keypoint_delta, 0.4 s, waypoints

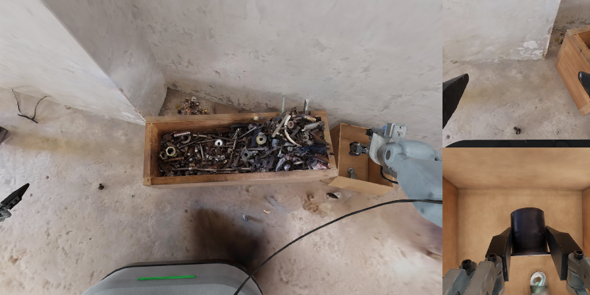R 539 785 221, 17 92 34, 98 -12 -16, 34. L -485 471 59, 19 56 81, 97 0 -23, 101. Camera 868, 0 96 27, 100 0 0

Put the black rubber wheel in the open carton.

R508536505538497493470505504
